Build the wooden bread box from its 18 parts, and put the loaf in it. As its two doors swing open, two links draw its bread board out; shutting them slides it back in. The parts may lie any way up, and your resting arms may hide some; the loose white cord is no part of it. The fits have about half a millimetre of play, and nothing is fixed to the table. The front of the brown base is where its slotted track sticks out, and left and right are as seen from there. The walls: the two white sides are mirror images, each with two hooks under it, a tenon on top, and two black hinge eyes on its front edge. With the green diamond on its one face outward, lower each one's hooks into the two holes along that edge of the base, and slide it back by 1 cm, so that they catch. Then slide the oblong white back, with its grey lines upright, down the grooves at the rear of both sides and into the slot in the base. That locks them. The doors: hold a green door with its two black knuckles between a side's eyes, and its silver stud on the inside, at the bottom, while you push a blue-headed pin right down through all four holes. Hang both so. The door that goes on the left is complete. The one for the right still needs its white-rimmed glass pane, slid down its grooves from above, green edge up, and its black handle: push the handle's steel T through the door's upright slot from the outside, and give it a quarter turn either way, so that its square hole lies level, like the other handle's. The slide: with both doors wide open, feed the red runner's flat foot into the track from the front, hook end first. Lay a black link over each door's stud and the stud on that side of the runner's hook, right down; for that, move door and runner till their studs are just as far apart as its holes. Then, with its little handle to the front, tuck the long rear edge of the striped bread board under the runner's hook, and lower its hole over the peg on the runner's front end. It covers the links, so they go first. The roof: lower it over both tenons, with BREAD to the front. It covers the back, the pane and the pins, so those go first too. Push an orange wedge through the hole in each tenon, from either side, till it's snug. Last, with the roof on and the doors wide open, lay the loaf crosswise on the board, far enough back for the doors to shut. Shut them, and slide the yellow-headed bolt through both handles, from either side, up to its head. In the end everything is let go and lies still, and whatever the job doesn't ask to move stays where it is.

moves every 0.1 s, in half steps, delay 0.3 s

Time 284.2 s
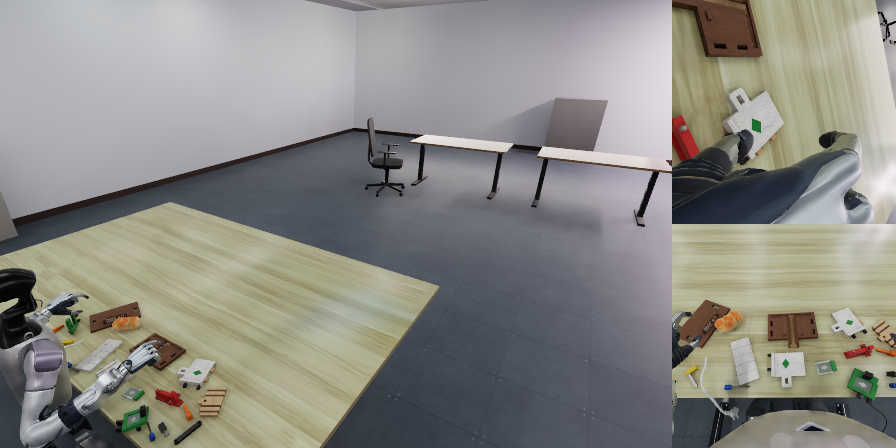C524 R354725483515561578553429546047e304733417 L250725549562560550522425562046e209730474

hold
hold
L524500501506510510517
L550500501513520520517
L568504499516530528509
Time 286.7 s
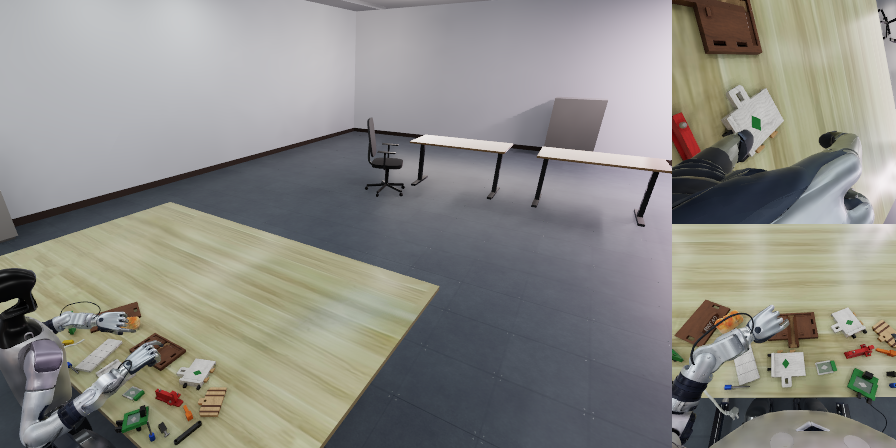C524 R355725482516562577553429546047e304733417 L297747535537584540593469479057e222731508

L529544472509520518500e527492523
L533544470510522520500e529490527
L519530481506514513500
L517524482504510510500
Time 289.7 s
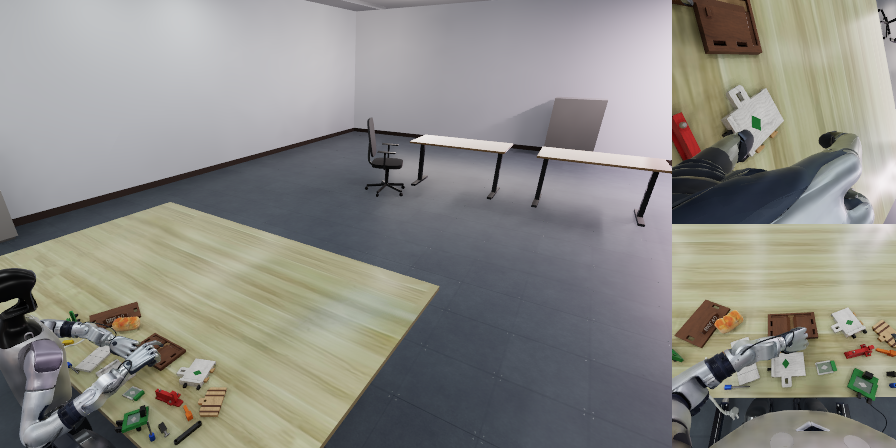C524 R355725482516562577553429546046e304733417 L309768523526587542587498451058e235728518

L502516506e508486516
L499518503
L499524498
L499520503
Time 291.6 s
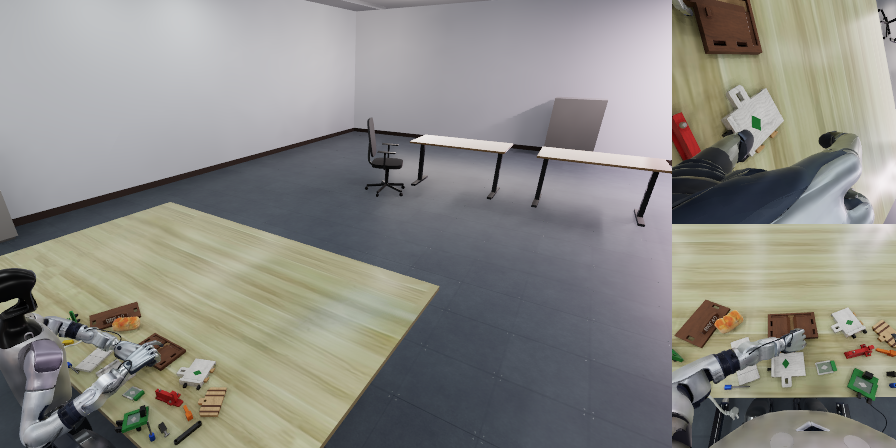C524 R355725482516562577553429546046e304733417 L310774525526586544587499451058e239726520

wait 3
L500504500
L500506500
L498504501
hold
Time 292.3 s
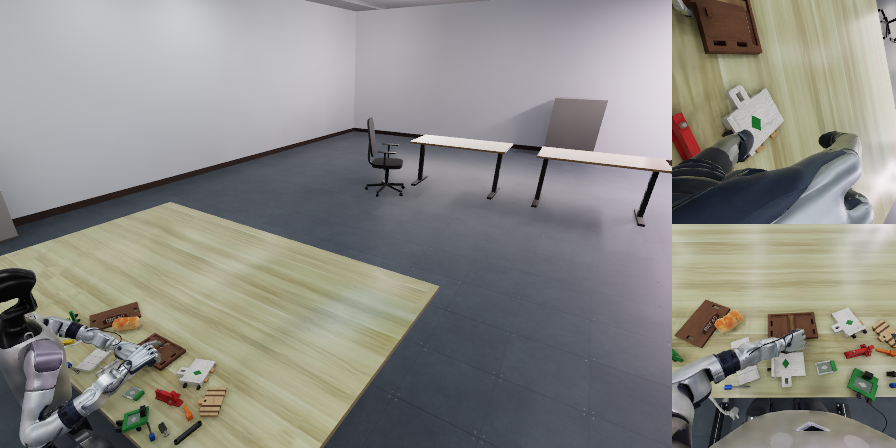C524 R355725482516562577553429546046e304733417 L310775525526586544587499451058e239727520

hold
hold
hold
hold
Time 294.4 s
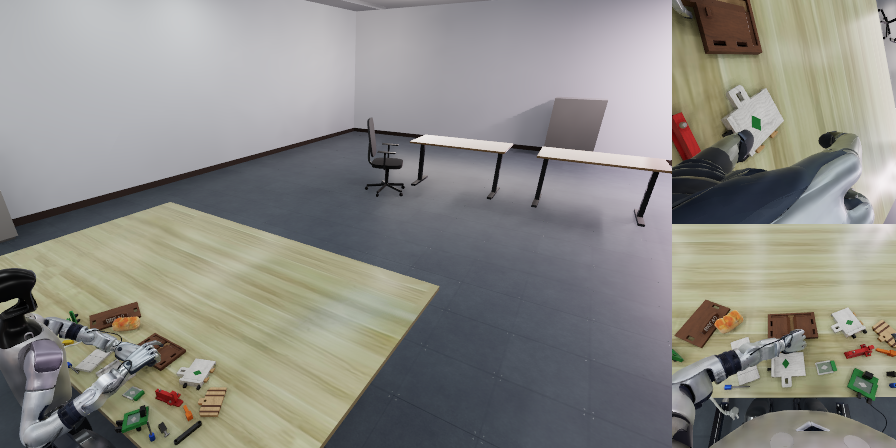C524 R355725482516562577553429546046e304733417 L310775525527586543587497450058e239727519

L497506499
L497506499
L496506500
L496508500
L497506499
L497508499
L497506499
L496508500
L497506499
L497504499499498503484
L496502500499498503484
L497500499499498503460
L501498497498500501460
L502498496500500500462
L502498496500500500462
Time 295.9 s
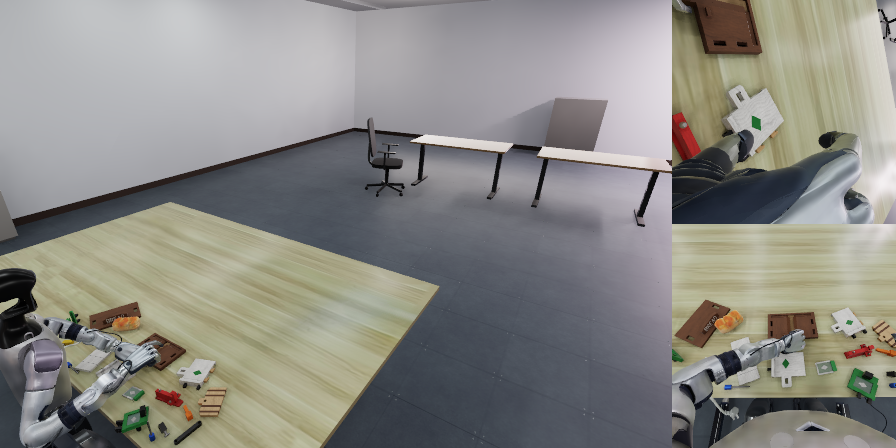C524 R355725482516562577553429546046e304733417 L310776526526586544587499451043e239727519

L502498496500500500462
L502498496
hold
hold
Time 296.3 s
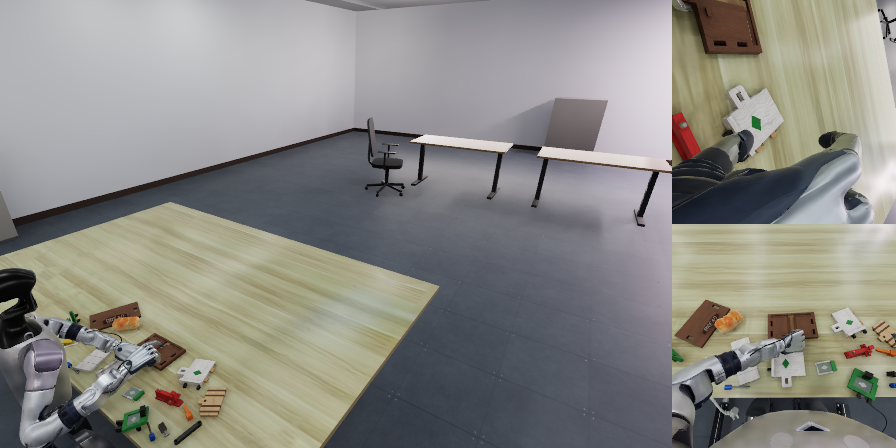C524 R355725482516562577553429546046e304733417 L309776526525586544587499452041e239727519

hold
L502498499500498500490
L502498499500496500490
L502496499500490500490
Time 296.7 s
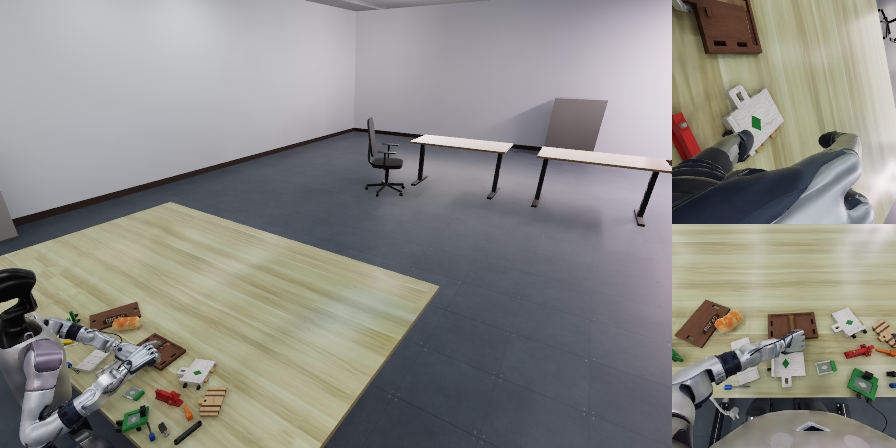C524 R355725482516562577553429546046e304733417 L310776526525586544588499452041e239727519

L504494500499484498490
L504494502499480498490
L504492507502476499490e504500500
L502492511502474499490e507498503
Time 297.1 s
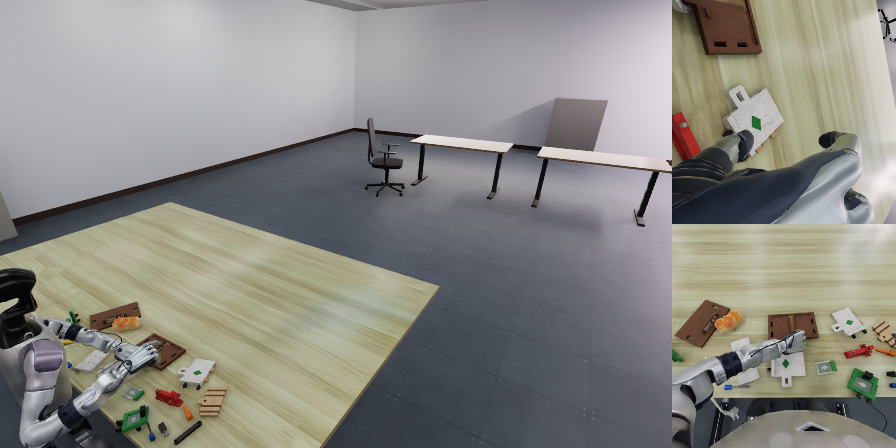C524 R355725482516562577553429546046e304733417 L310776525524586545589500454041e239728519

L503492512502474499490
L504492517503478498490
L502490518503482498490
L500492519503486498490
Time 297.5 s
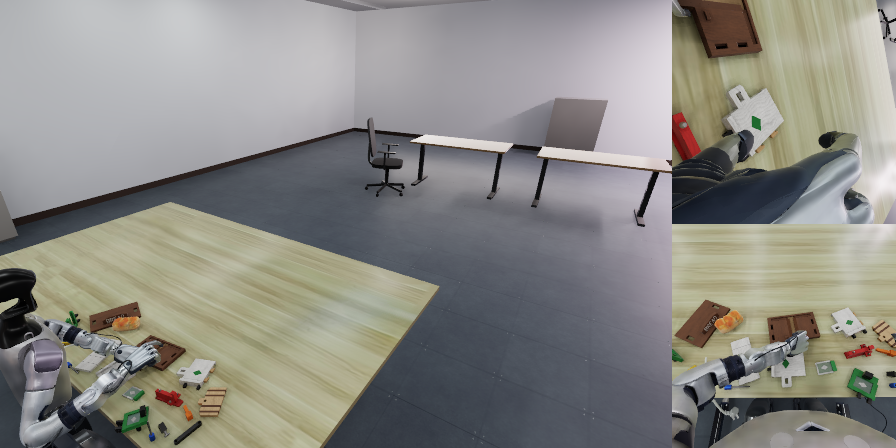C524 R355725482516562577553429546046e304733417 L311776523519587545593499462041e240729518

L500492519503488498490
L500492519505492497490
L500492519505492497490
L501492516503494498490
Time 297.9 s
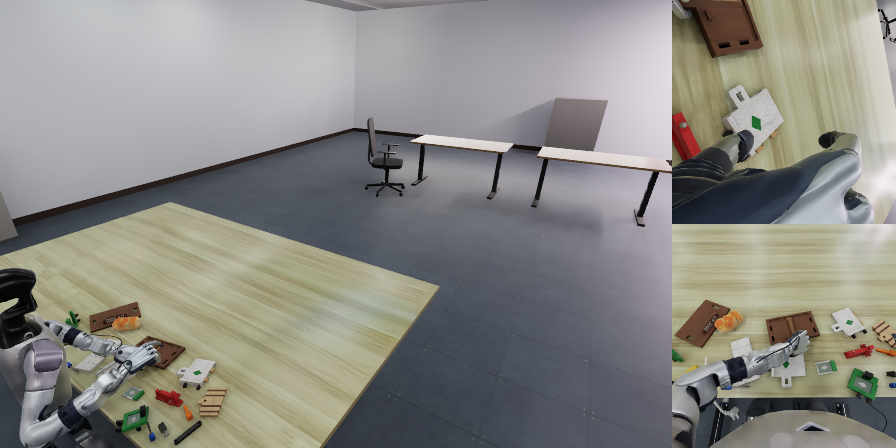C524 R355725482516562577553429546046e304733417 L311775522516587546595500468041e240729517

L500494512
L503494505
L503494505
L504496502
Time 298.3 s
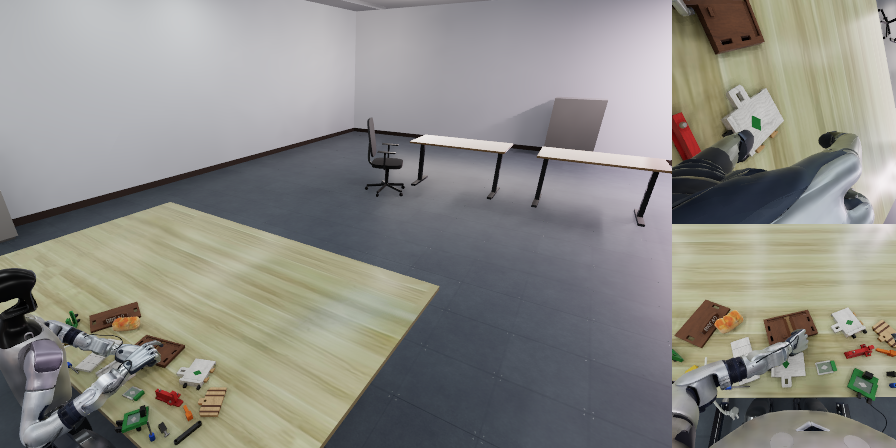C524 R355725482516562577553429546046e304733417 L310775524514587548596500472041e240729517

L504496502
L504496500
L504496500
L504496500
L504498500
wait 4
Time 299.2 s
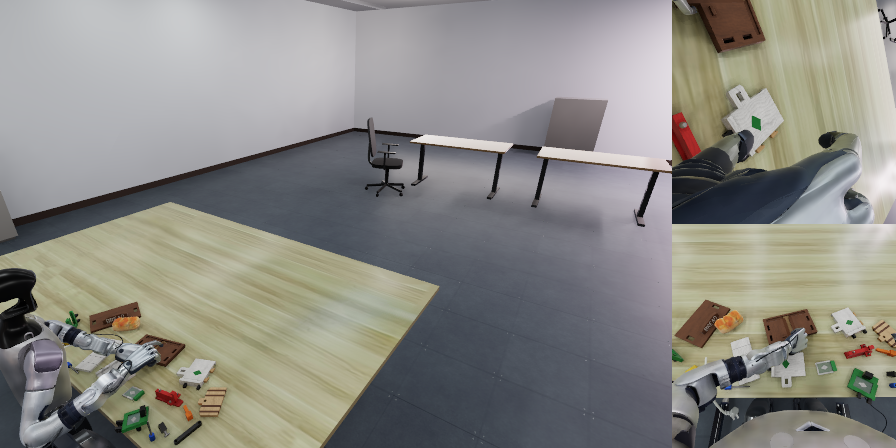C524 R355725482516562577553429546046e304733417 L311775525514587548596500472041e240729517

L500500500500500500515
L500500500500500500515
L499500498500500500514
L492510491499502506505
L488516489497502507500
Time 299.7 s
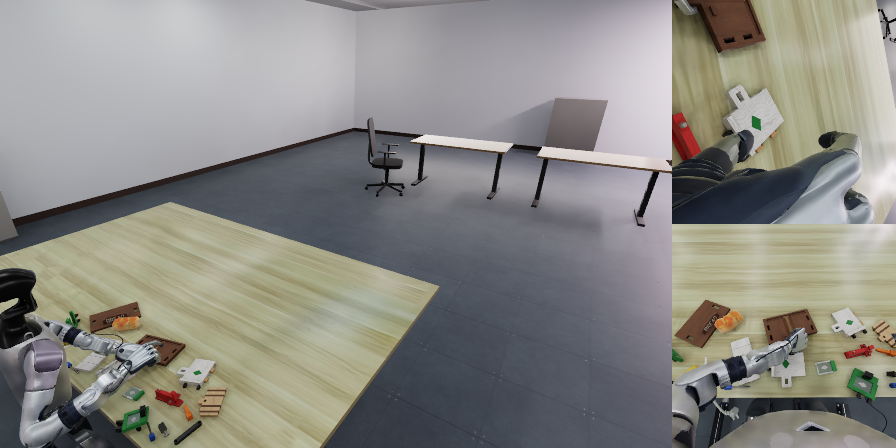C524 R355725482516562577553429546046e304733417 L311774526515586549596499473044e240729517

L489516490497502507500
L491512494
L494508494
L497504499
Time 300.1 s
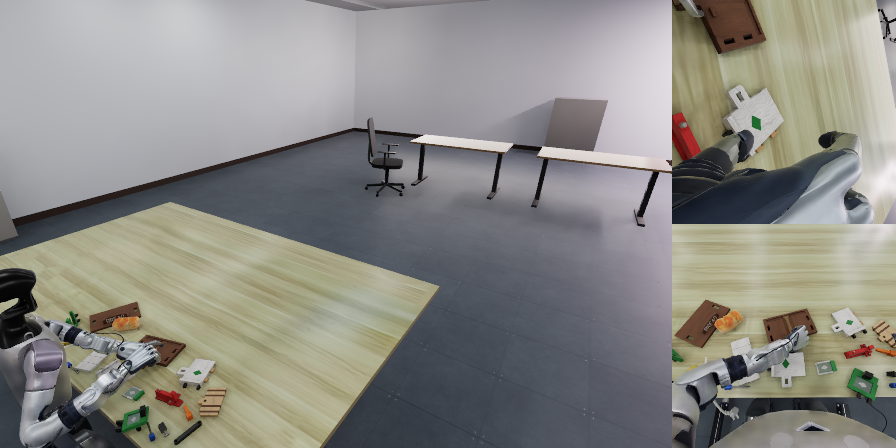C524 R355725482516562577553429546046e304733417 L312773526516586549596498473049e241729518

hold
hold
L497484495
L495468489
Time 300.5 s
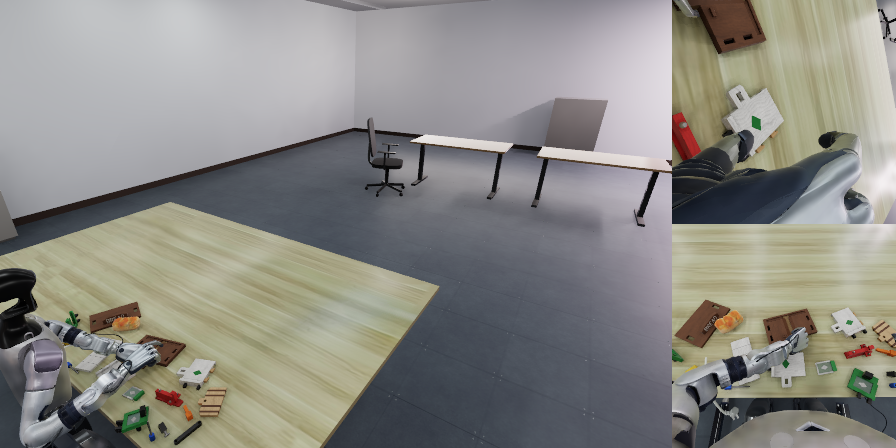C524 R355725482516562577553429546046e304733417 L311774525515586548596499472049e240729518

L496452483
L501446480
L486458471489504502500
L471474459482510505500
L454490451472514508500
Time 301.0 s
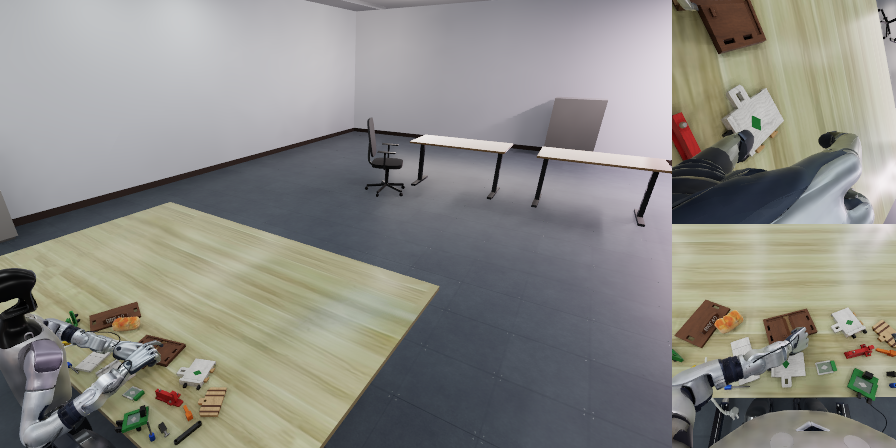C524 R355725482516562577553429546046e304733417 L310770524514586549596501472049e238728519

L448498441467516512500
L445500436463518512500
L445500433463518512500
L465500453474512507500
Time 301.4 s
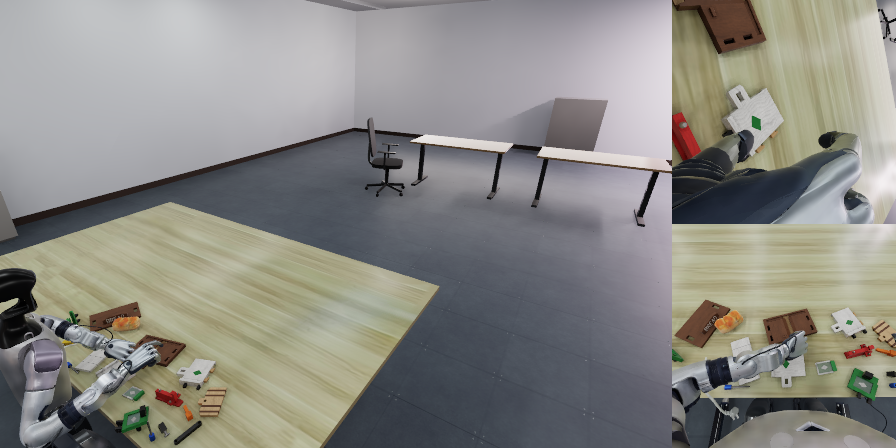C524 R355725482516562577553429546046e304733417 L303767518511591540595502467049e233725520

L470500457477512505500
L470500460477512505500
L462502460477512508500
L476500470484508505500
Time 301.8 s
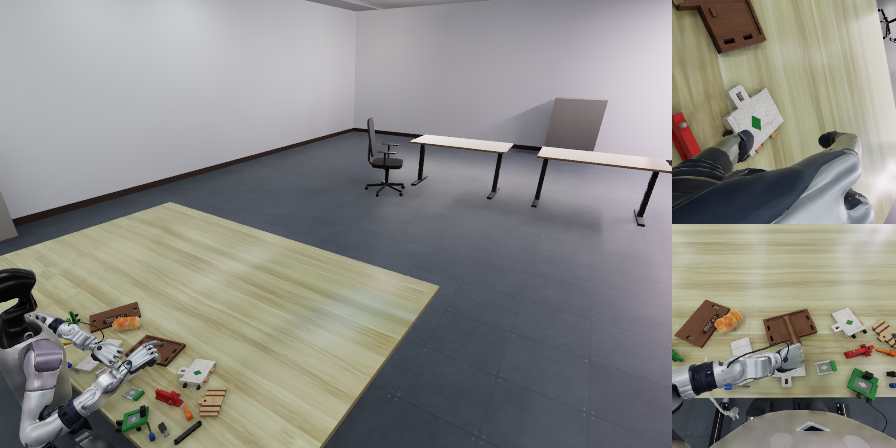C524 R355725482516562577553429546046e304733417 L295767509507597523591503459049e227722521

L481500474486506504500
L482502476486506504500
L479502475486506504500
L483502477488504503500
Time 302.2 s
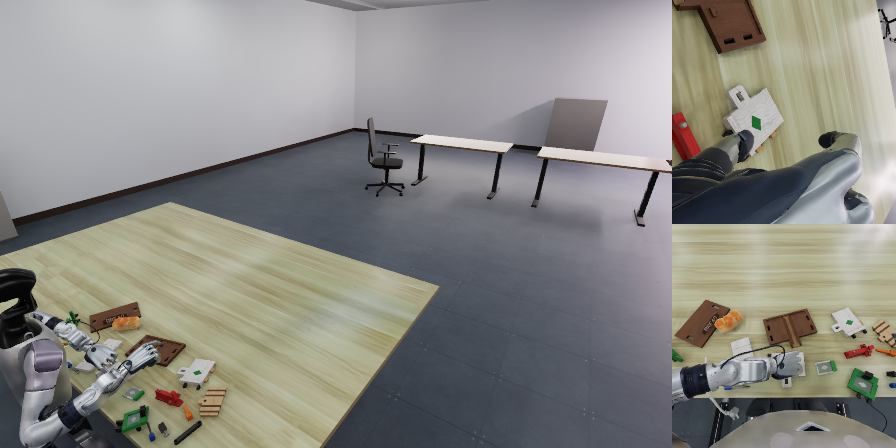C524 R355725482516562577553429546046e304733417 L289768504505599512589502454049e224720521

L484500479488504503500
L485500481490504504500
L486500483490504504500
L486500483490504504500
